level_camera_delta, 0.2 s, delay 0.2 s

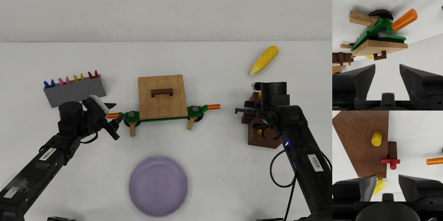R 290 748 391, 10 84 53, -99 3 14, 41. L -178 755 400, 59 47 66, -68 -15 72, 47. Camera 885, -2 88 47, 100 2 0

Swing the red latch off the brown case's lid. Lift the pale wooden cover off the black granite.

R492515528467503508499 L573497562481549514499
